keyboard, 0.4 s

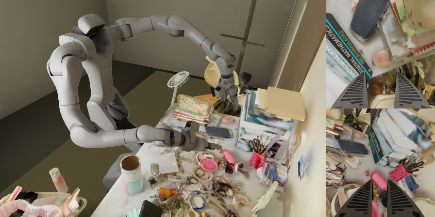R 262 714 697, 79 53 31, 61 -56 -56, 39. L 423 698 1043, 29 95 12, -60 8 79, 79. Camera 815, 0 57 83, 100 0 0

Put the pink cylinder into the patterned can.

R> d33 f38 w52 k22 q17 j12 z2
